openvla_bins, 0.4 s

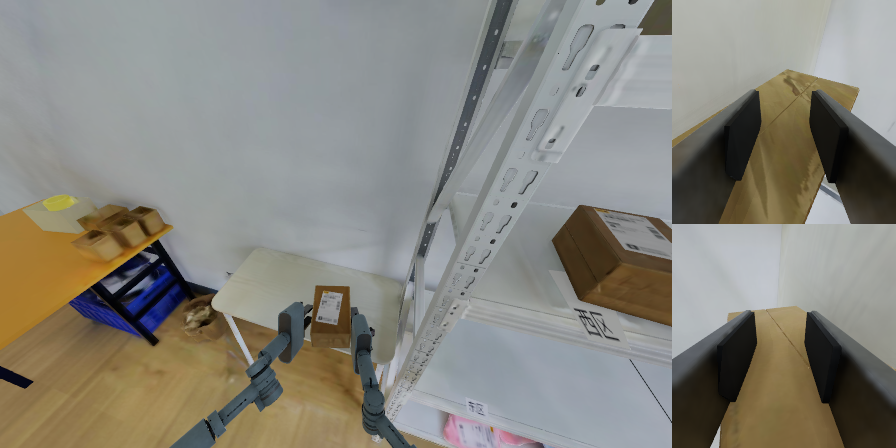R 64 338 846, -9 -30 95, -3 95 30, 37. L -99 330 848, 31 -6 95, 3 -100 -8, 38. Base. Camera 883, 1 -80 -61

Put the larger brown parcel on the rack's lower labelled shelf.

124 136 114 128 128 128 104 124 136 114 128 128 128 104 128 128 128
